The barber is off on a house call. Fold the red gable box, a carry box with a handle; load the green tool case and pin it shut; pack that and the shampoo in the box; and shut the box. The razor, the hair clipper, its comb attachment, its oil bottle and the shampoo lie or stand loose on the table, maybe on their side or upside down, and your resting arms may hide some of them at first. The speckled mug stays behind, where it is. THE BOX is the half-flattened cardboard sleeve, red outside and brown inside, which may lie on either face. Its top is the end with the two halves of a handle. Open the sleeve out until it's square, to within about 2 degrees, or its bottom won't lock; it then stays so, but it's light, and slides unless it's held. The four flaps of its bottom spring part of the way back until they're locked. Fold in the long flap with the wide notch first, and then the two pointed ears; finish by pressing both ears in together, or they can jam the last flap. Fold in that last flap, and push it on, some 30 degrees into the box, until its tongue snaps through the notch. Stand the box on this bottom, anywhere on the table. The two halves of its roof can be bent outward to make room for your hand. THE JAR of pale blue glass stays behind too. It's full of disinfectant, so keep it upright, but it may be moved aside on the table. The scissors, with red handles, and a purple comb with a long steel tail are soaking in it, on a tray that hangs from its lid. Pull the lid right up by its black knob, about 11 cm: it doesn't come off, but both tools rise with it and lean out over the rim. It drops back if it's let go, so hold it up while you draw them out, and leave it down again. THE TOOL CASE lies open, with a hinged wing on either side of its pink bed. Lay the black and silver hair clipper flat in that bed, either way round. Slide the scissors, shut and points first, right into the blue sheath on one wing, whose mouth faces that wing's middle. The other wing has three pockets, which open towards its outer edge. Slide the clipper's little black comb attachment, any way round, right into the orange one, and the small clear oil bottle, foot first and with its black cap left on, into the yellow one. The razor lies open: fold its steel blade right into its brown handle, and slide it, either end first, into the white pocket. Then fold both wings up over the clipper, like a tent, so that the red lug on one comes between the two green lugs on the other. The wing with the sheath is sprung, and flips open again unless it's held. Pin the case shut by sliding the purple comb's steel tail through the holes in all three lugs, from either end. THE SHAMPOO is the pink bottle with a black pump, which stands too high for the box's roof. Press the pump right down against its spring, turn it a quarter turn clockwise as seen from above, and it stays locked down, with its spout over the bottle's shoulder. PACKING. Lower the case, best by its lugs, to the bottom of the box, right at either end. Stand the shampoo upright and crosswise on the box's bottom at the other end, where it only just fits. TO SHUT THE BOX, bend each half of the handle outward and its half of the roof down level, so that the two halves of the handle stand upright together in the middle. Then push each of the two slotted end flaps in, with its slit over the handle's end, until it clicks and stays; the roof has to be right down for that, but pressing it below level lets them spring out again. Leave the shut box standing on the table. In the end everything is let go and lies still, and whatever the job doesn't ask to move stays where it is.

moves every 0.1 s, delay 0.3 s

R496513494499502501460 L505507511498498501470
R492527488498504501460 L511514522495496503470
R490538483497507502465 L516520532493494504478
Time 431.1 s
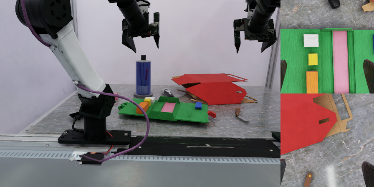C515 R607511466520556580598496479087 L506508455536557574593482469086

R492523488501507503492 L513511528496494502500
R494517491504509504495 L515501531500493500500
R494517491505511504500 L515491533504493498500
R491526487504511504500 L520491542504492499500
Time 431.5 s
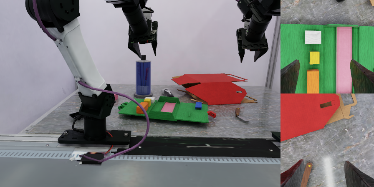C515 R604523461521563575598493479041 L508520460528569566596485474057

R490531485503512504500 L522500546501491501500
R491532486503513505500 L522505545499491502500
R491532487503513505500 L521504543499491501500
R494521494504511504500 L515495532502493500500
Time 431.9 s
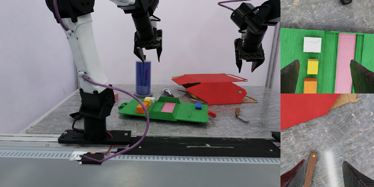C515 R601533456523565572596494474041 L512524468523573564597487480057

R494522493504511503500 L514496531502493500500
R493524493504512503500 L514499532501492501500
R491532488503512503500 L518503538499491502500
R495524491503510502500 L519511540496491504500
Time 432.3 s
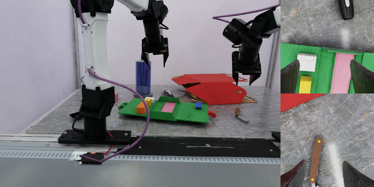C515 R598542451527567569594496468041 L517530477517577561598489486057

R499510498505508502500 L518515537494491505500
R501497505507507502500 L516513534494491505500
R502494506507505501500 L514511531495491505500
R503495505505504500500 L511509526495492505500
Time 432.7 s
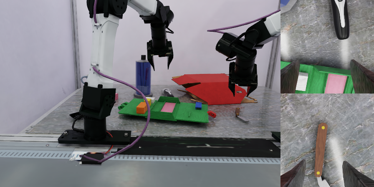C515 R595552447530570565592496462041 L524535490511580558599491493057

R503495504504503499500 L509507521496492505500
R503496503503503499500 L506506517496493505500
R502497502502502499500 L502501509498495504500
R501498501 L501500507498496504500
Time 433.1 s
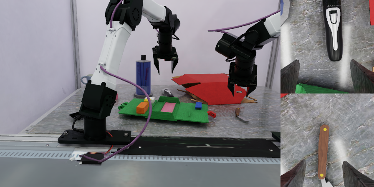C515 R595551448530568567591499460041 L529540498506584554600494499057

L500499506499496504500
L502497510500496503500
L502500509500496503500
L501501507499496504500
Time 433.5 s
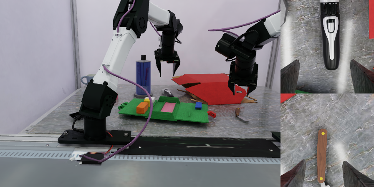C515 R596551449533566568590499457041 L531543502502586550600496502057

L501500507499496504500
L501499507499496504500
L499499504500497504500
L497498501500497503500
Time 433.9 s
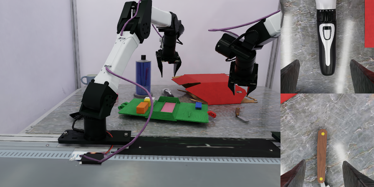C515 R596551449533566568590499457041 L533544505501587549600497504057

L496496499500498503500
L497494500501498503500
L498494501502498502500
L498495502502498502500
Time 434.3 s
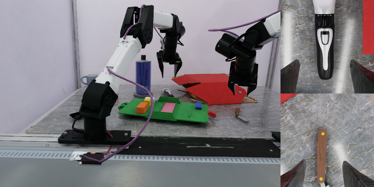C515 R596551449533566568590499457041 L533546506499588547600498505057

L499496501502498502500
L499496501
L500497500
R498499500 L500500500
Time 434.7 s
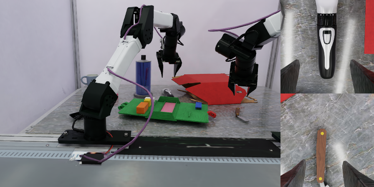C515 R596551449533566568590498457041 L533545506497588548600499506057

R498499500
hold
hold
hold
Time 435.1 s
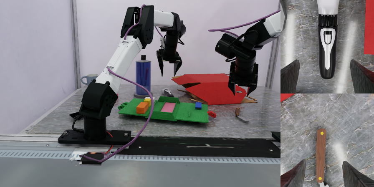C515 R596551449533566568591498458041 L533544506496587549600500507057

hold
R503509508501500501500 L501511501
R506518516 L502522502501501500500
R509526522502500501500 L503532503
R513534524 L504534505
R511536522 L506525510505502497500
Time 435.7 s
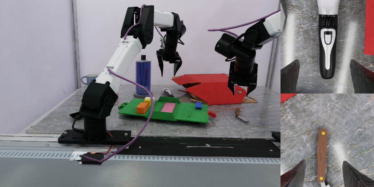C515 R595551450532565569591500458041 L533546506496587549600501507057

R507535522502499502500 L507522513507502497500
R503524516503498502500 L505526511505502497500
R501514510503498503500 L505521511505501497500
R500505505503499503500 L505515512505501497500
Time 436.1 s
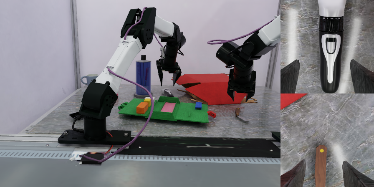C515 R599561456534566567590497456041 L532559506494588546600503507057

R502507503503500502500 L503511509504501498500
R505514499 L501508506
R506518498 L500511504
R507519497 L499513503
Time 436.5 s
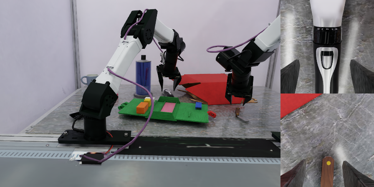C515 R598563459532565569591500458041 L534563508496587549600500507057

R506516498 L499516503
R505511499 L498518502
R506508499 L498518502
R506506498 L497518502
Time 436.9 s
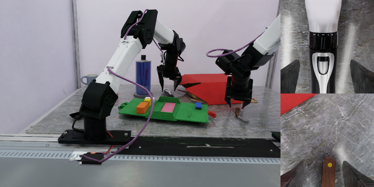C515 R599567459532565569591500458041 L534564508497586551600499507057

R507506497 L498514502
R507506496 L498511502
R507507496 L498509502
R507505497 L497508502
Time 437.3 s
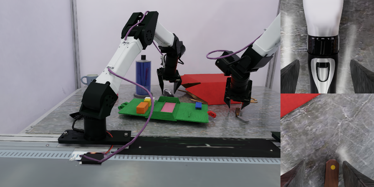C515 R598568459532564570591501458041 L534567508497586550600500507057

R505503499 L497508501
R502501500 L497508501
L497507500
L498504501
